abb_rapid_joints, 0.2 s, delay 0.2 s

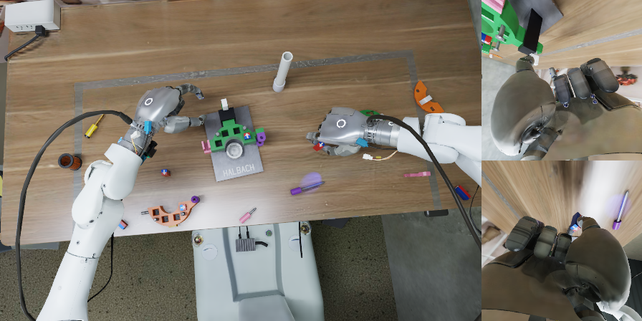R joints -24 -65 -43 -88 -33 47 20, 489 -200 90, 1 4 -100, -73 -68 -4, 13, tips -50 -150 232, -51 -171 232, -27 -142 136, -6 -143 132, 16 -145 128. L joints 42 42 25 -94 19 -2 -15, 613 102 139, 9 -63 -77, 100 7 6, 41, tips -51 144 228, -50 194 228, -21 153 128, -1 156 123, 20 157 118. Camera 347 29 888, 16 -2 -99, -11 -99 0
T_ROB_R: MoveAbsJ [-23.6,-65.5,-43.0,-88.5,-32.5,47.1,20.0], vmax, fine, tool0;
T_ROB_R: g_MoveTo 13.0;
T_ROB_R: Set_thumb [-50.2,-150.4,232.1];
T_ROB_R: Set_index [-51.3,-170.7,232.1];
T_ROB_R: Set_middle [-26.6,-141.8,136.5];
T_ROB_R: Set_ring [-5.6,-143.4,132.0];
T_ROB_R: Set_little [15.9,-145.1,128.3];
T_ROB_L: MoveAbsJ [41.6,41.5,25.1,-94.2,18.8,-2.0,-14.7], vmax, fine, tool0;
T_ROB_L: g_MoveTo 41.4;
T_ROB_L: Set_thumb [-50.8,143.7,227.6];
T_ROB_L: Set_index [-50.0,194.4,228.3];
T_ROB_L: Set_middle [-21.5,153.3,127.7];
T_ROB_L: Set_ring [-0.5,155.8,123.0];
T_ROB_L: Set_little [20.3,157.1,118.2];

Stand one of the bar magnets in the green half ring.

T_ROB_R: MoveAbsJ [-25.1,-66.6,-41.0,-100.8,-24.9,32.3,29.5], vmax, fine, tool0;
T_ROB_R: g_MoveTo 0.0;
T_ROB_R: Set_index [-51.2,-170.4,232.0];
T_ROB_L: MoveAbsJ [38.7,46.8,25.7,-89.4,20.1,-11.1,-17.6], vmax, fine, tool0;
T_ROB_L: g_MoveTo 44.7;
T_ROB_L: Set_thumb [-50.4,144.6,227.4];
